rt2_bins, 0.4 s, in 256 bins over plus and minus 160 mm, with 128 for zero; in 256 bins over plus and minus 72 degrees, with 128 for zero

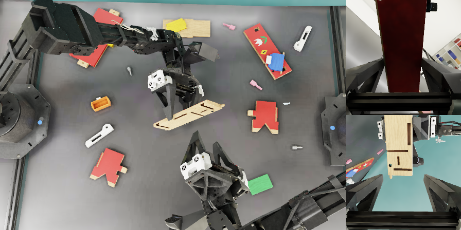R -77 -43 192, 87 23 -45, 18 68 71, 61. L 7 13 104, -99 -13 10, -2 69 72, 53. Camera -173 14 812, 25 2 -97, 3 -100 -1

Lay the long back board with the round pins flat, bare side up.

0 141 149 86 123 103 123 0 127 128 127 128 128 128 203
